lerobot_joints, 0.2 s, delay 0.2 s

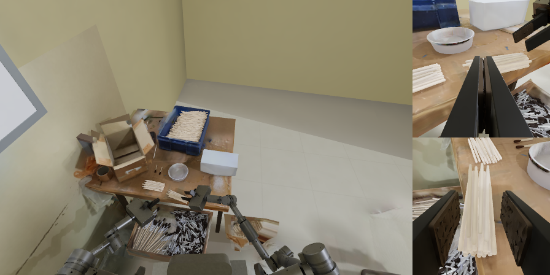R joints 125 -111 -95 -70 52 49 -52, 508 95 66, 36 81 -47, 91 -41 -1, 34. L joints 97 75 -60 -106 -3 0 -23, 461 261 96, 71 -66 -26, -68 -73 0, 0. Camera -118 -5 1234, 70 -3 -71, -3 -100 2
{"right_j1.pos": 125.0, "right_j2.pos": -111.0, "right_j3.pos": -94.8, "right_j4.pos": -69.7, "right_j5.pos": 52.2, "right_j6.pos": 49.0, "right_j7.pos": -51.8, "right_grip.pos": 43, "left_j1.pos": 97.2, "left_j2.pos": 74.9, "left_j3.pos": -59.9, "left_j4.pos": -105.6, "left_j5.pos": -3.4, "left_j6.pos": -0.2, "left_j7.pos": -23.2, "left_grip.pos": 0}

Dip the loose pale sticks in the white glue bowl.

{"right_j1.pos": 127.7, "right_j2.pos": -112.3, "right_j3.pos": -95.0, "right_j4.pos": -64.9, "right_j5.pos": 49.9, "right_j6.pos": 47.7, "right_j7.pos": -50.9, "right_grip.pos": 42, "left_j1.pos": 97.2, "left_j2.pos": 74.9, "left_j3.pos": -59.9, "left_j4.pos": -105.7, "left_j5.pos": -3.4, "left_j6.pos": -0.2, "left_j7.pos": -23.2, "left_grip.pos": 0}
